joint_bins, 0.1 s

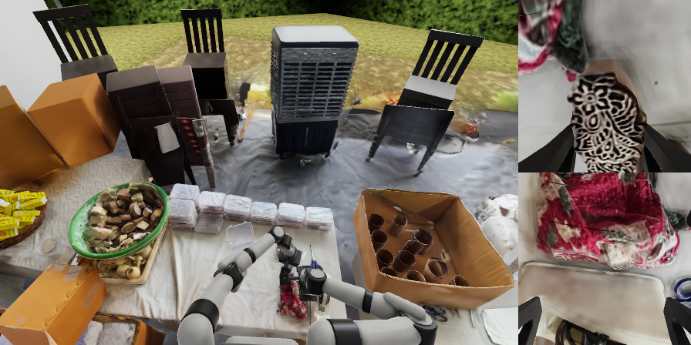R joints -54 72 -75 -142 -6 58 -58, 297 -166 135, -2 2 -100, 100 3 -2, 89. L joints -46 -11 -50 -48 -70 -61 -67, 444 -117 42, -2 -3 -100, 27 96 -3, 43. Camera -74 -3 1226, 69 3 -73, 4 -100 -1

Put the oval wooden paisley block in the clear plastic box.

128 128 128 128 128 128 128 252 123 141 125 115 150 143 117 106
